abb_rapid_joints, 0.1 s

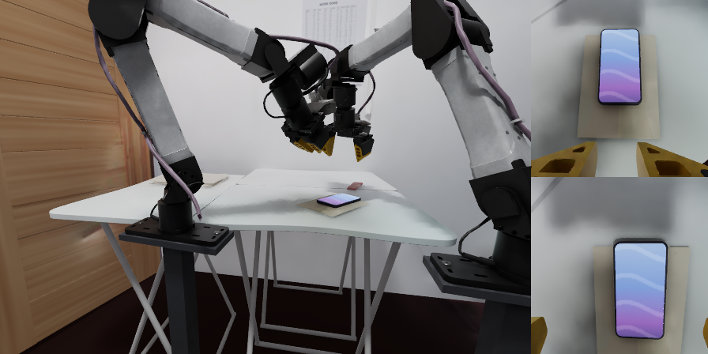R joints 36 118 108 -71 11 70, 368 -44 142, 24 -6 -97, -56 -82 -8, 93. L joints -53 71 52 -32 -12 -14, 234 30 170, 55 -35 -76, -56 -83 -2, 21. Camera -387 -21 221, 94 27 -20, 28 -96 0
T_ROB_R: MoveAbsJ [36.0,117.8,107.7,-70.9,11.2,70.1], vmax, fine, tool0;
T_ROB_R: g_MoveTo 93.4;
T_ROB_L: MoveAbsJ [-52.6,71.5,52.4,-32.0,-12.1,-13.8], vmax, fine, tool0;
T_ROB_L: g_MoveTo 21.4;

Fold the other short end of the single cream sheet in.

Stop;
